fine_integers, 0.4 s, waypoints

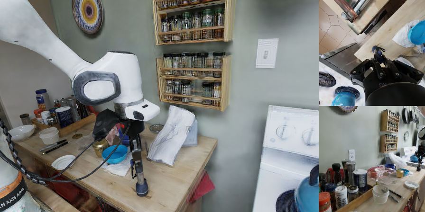R 287 -279 138, 1 0 -100, 71 71 1, 27. Camera -68 -632 508, 77 54 -35, 55 -83 -8
28750,-27905,13784,12006,28958,89,2733

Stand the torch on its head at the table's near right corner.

29026,-28232,13877,12037,28989,22,42
